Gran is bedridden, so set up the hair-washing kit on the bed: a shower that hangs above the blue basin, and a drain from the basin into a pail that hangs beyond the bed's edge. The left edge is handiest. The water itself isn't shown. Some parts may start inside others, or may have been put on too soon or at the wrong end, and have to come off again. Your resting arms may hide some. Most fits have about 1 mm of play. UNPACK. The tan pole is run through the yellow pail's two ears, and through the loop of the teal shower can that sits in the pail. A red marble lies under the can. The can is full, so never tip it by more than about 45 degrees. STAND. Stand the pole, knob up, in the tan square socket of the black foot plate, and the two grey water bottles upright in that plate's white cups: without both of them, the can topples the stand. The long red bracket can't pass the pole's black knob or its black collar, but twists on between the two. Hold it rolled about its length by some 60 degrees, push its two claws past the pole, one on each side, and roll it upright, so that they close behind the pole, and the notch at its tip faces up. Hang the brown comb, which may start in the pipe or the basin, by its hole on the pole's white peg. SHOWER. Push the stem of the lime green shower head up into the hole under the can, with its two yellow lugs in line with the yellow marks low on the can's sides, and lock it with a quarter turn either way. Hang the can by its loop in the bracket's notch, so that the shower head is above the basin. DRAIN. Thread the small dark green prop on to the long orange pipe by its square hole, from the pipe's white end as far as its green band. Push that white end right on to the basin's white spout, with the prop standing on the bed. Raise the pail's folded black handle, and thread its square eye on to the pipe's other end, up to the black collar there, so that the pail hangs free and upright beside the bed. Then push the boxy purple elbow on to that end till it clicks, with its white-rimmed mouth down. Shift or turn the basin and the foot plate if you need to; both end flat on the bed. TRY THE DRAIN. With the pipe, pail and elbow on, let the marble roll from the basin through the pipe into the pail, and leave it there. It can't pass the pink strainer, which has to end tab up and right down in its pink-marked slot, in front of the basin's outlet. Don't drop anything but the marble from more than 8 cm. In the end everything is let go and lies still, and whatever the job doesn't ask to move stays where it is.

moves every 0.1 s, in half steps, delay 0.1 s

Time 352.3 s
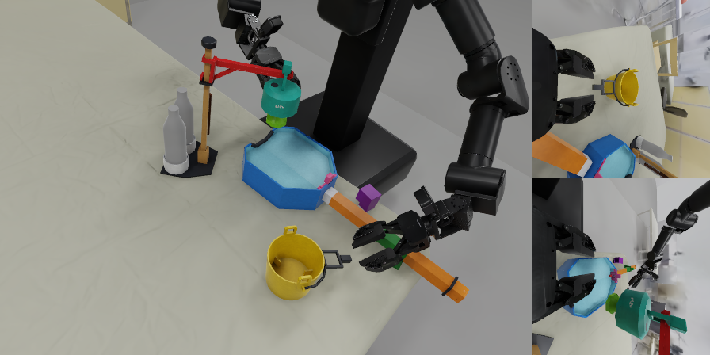C546 R538669492559544433425500434041e482616616 L577697380418555483480500598040e648617461

L483514495
L481512496
L486510498
L489508498
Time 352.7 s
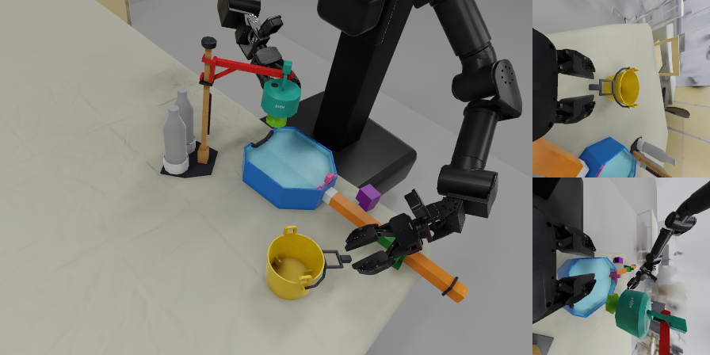C546 R538669492559544433425500434041e482616616 L574700379419556483480501598040e645619460

L489510498
L489510498
L489510498
L491506497
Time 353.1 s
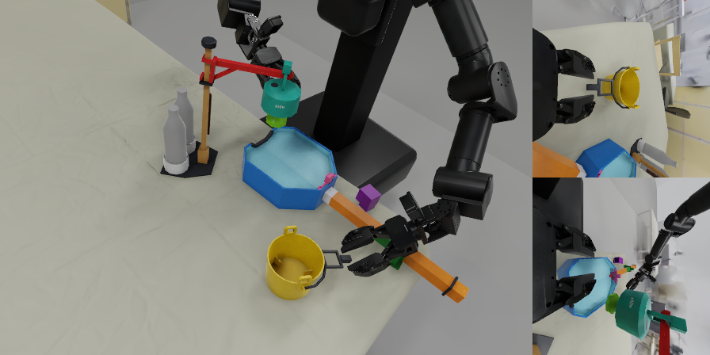C546 R538669492559544433425500434041e482616616 L571701378419557483480501598040e643620459

L494504500500500500460
L499502501500500500460
L501502501500500500469
L501502501500500500485
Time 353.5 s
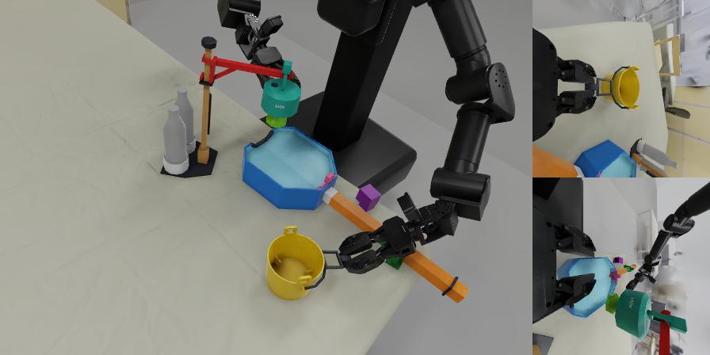C546 R538669492559544433425500434041e482616616 L570702378419556483480501598016e642620459

L501502501500500500485
L501502501500500500485
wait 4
L503482500504500484490
L506464503506500467490
L504448501507502460490
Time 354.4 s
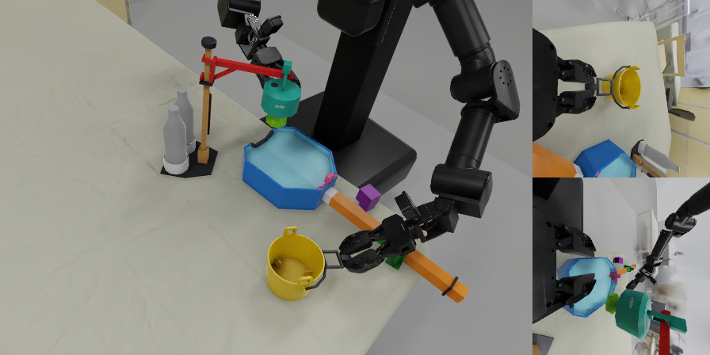C546 R538669492559544433425500434041e482616616 L571700378424563484479500598016e645617458

L500446503507502460490
L493446502506504462490
L489446500507504463490
L483446498507502463490
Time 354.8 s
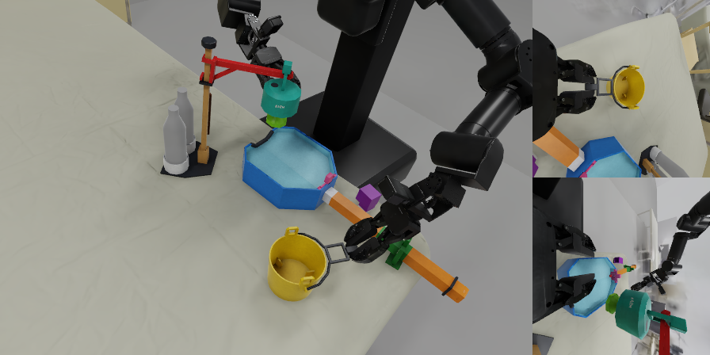C546 R538669492559544433425500434041e482616616 L572691378445583488479500598016e650603450

L477446495506502464490
L473446494504502463490
L469444493504502463490
L467438486506506464490
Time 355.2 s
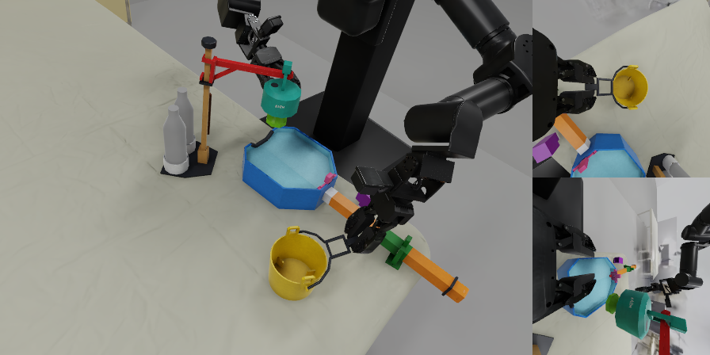C546 R538669492559544433425500434041e482616616 L570682379471596494479500598016e638598440

L470434477505512466490
L480434465502514466490
L490438464500514467490
L506446462499518466490
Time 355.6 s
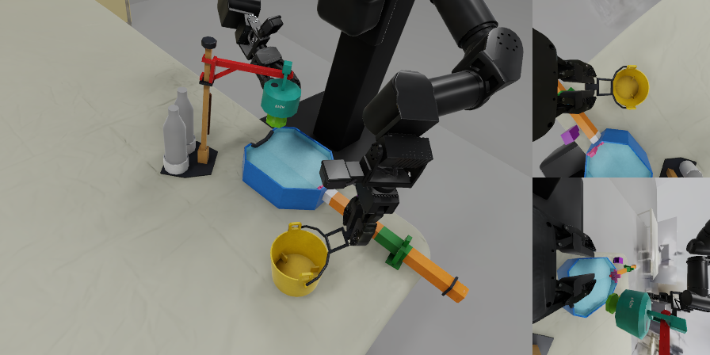C546 R538669492559544433425500434041e482616616 L567671376497600501487499599016e620592431

L516450460498522468490
L534458458498524470490
L544462456496524472490
L554468457495524473490
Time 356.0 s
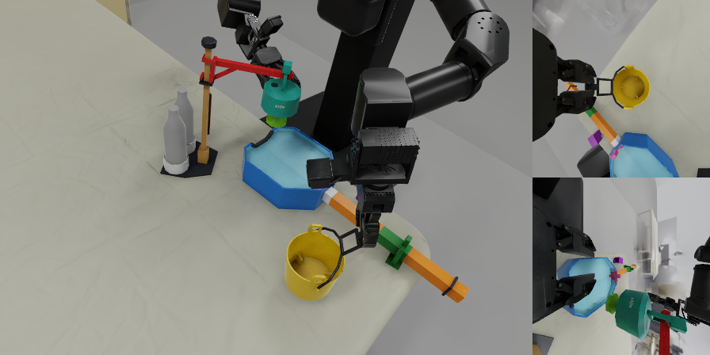C546 R538669492559544433425500434041e482616616 L572663368520598499504500600016e611586428

L555474459496524477490
L550480467497518483490
L556482467494516486490
L558484464497520486490
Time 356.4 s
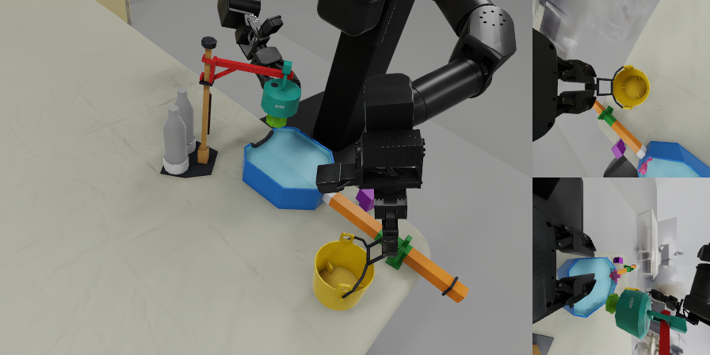C546 R538669492559544433425500434041e482616616 L583659361534594492520501598016e612583428

L561486464497518486490
L563488465494518486490
L567490467494520486490e538480503
L563492471495518487490e537480504
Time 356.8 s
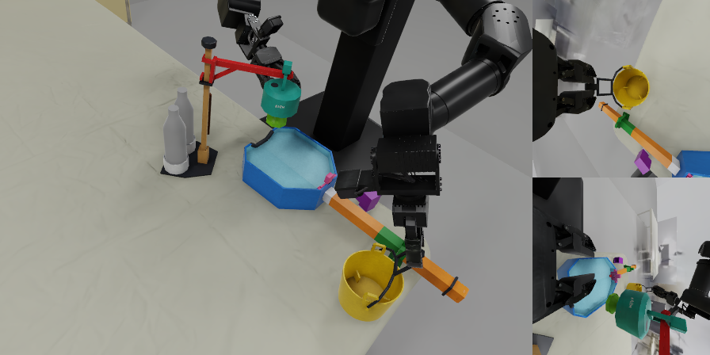C546 R538669492559544433425500434041e482616616 L595657354542589484534501594016e619581428

L563494474494516489490
L564498472494518489490
L567500475494516489490
L567504478495516490490
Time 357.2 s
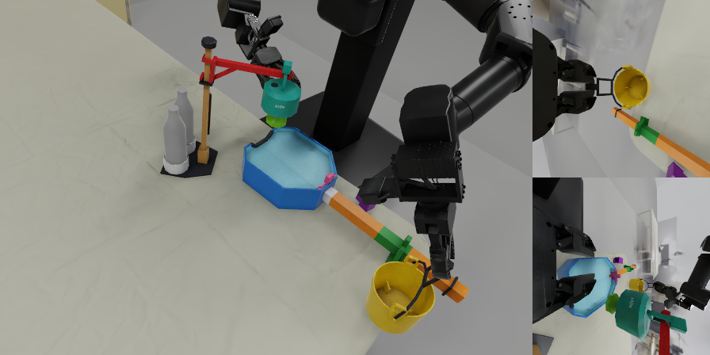C546 R538669492559544433425500434041e482616616 L608657348547585475546501589016e627579429

L569508479495516490490
L567508481495514490490
L560522482494514492490
L557536483496514493490
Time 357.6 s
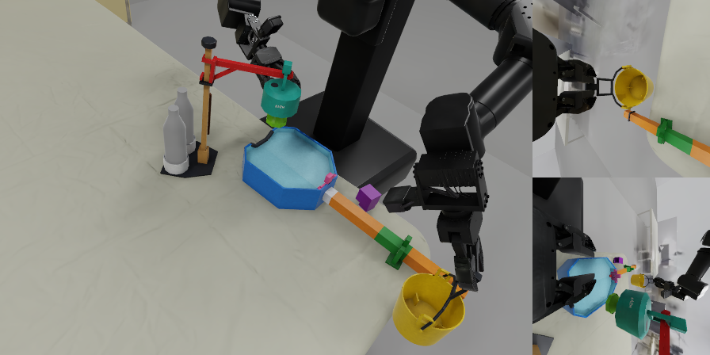C546 R538669492559544433425500434041e482616616 L621659344549580466556501583016e634578432

L544532492498510493490
L531540493498504496490
L521556489499504499490
L518558495500504497490
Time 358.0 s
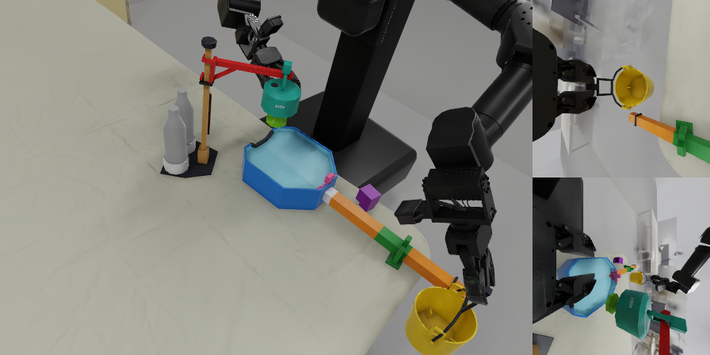C546 R538669492559544433425500434041e482616616 L628667341549578461562501579016e636580432

L517560497
L515566495499502499490
L515560495
L517560497499502499490
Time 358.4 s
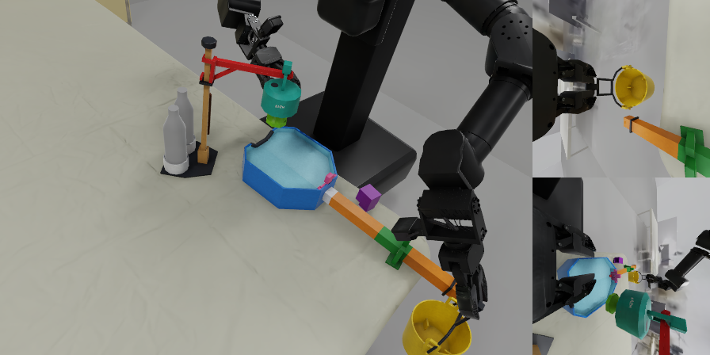C546 R538669492559544433425500434041e482616616 L631680340549577459563501577016e631585432

L517564494499504499490
L517558499
L527548512500502497490
L536546520
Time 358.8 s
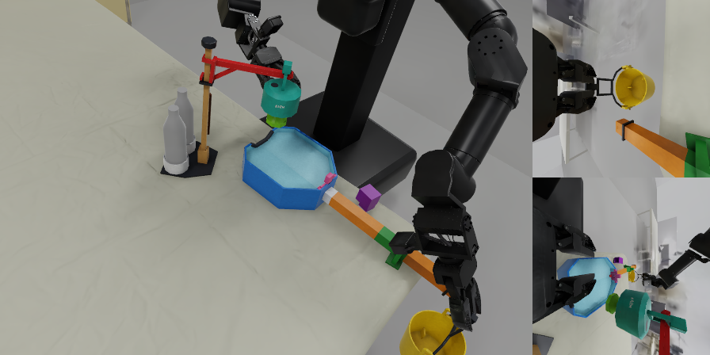C546 R538669492559544433425500434041e482616616 L634692339548577457565501576016e626592432

L547538538
L552526546e553498517
L536512531e540498513
L535510530
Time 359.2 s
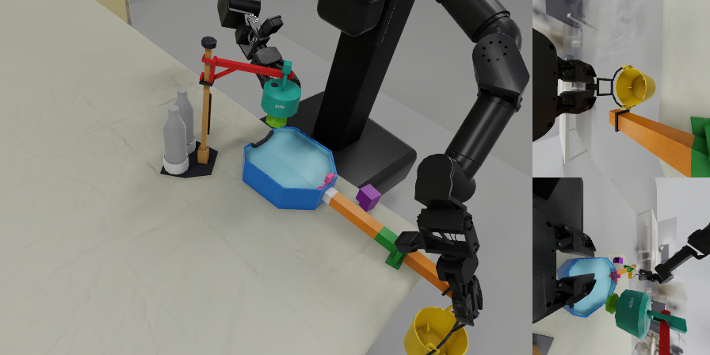C546 R538669492559544433425500434041e482616616 L642699346549576457566500575016e631593434

L532512533
L534510531
L528506526
L522506523
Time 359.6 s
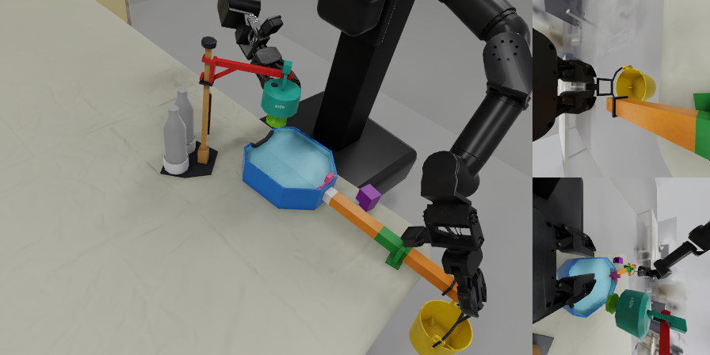C546 R538669492559544433425500434041e482616616 L648701352549576457566500575016e637592436

L525506523
L520504519
L512500511
L507500510
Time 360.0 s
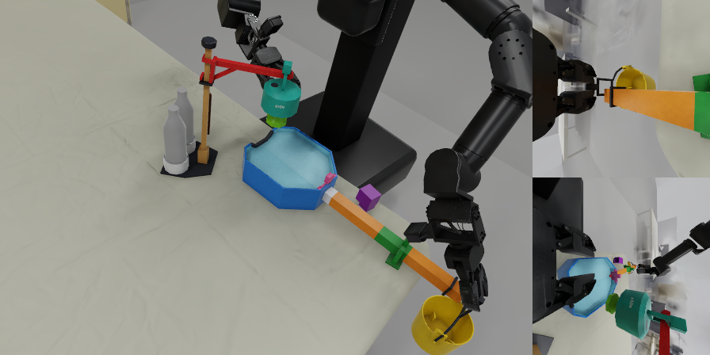C546 R538669492559544433425500434041e482616616 L651702356549576457566500575016e640591437

L507500510
L509500514
L509498514
L507498512
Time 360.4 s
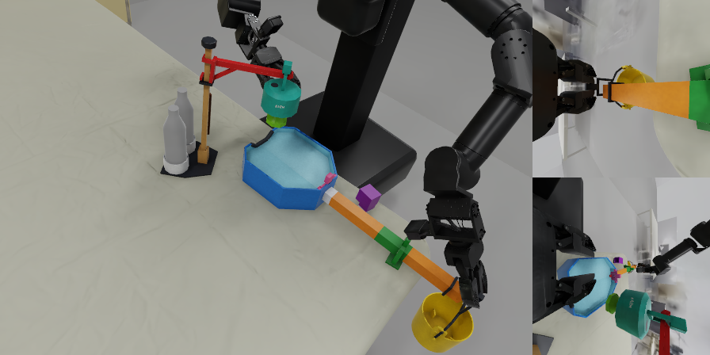C546 R538669492559544433425500434041e482616616 L652703359548576457566500575016e641590438

L506498508
L506498503
L506498500
L504498498
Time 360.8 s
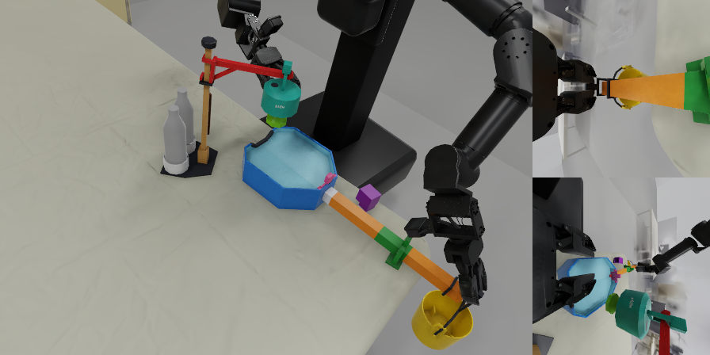C546 R538669492559544433425500434041e482616616 L653703360548576457566500575016e642589438

L504496498
L504496498
L504496498
hold
hold
